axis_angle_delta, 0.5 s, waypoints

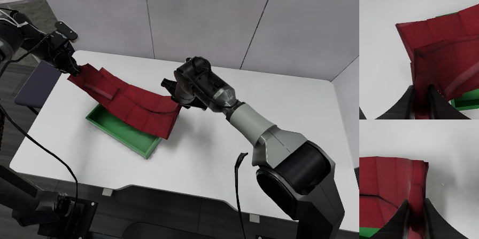R 371 36 175, 31 15 -94, -29 -93 -25, 12. L 411 400 203, 33 -8 -94, -51 -85 -11, 12. Camera 18 -21 708, 47 9 -88, 18 -98 0

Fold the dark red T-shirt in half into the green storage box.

right position: -1.3 6.9 -10.0; rotation: 0.00 -0.19 -0.98 1.8; gripper: 0.0
left position: 0.8 6.9 -0.8; rotation: 0.38 -0.33 -0.87 4.7; gripper: 0.0
